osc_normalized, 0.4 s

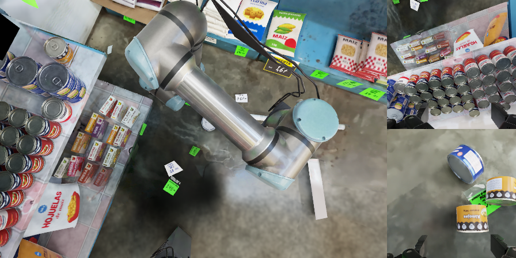R 505 -237 119, -5 -25 -97, -98 20 0, 87. L 373 367 918, 47 1 -88, -1 100 0, 88. Camera 153 -4 1340, 11 -13 -99, -77 -64 0

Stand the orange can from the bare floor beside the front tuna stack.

[-0.037, -0.015, -0.031, -0.021, 0.007, 0.002, -0.99, 0.000, 0.000, 0.000, 0.000, 0.000, 0.000, -1.00]
